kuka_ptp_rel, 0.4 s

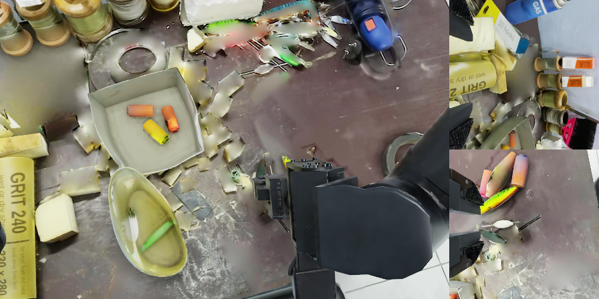R joints -123 -27 151 -153 17 47 48, 306 -136 74, 34 -6 -94, 17 99 0, 24. L joints 19 9 28 -154 -13 72 -55, 374 331 144, 79 -22 -57, -26 -96 0, 82. Camera 167 -3 767, 30 -8 -95, -26 -97 0

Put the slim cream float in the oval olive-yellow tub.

R: PTP_REL {A1 6.23, A2 4.96, A3 4.48, A4 2.95, A5 5.01, A6 3.36, A7 -3.66}
R: GRIP(24.8)
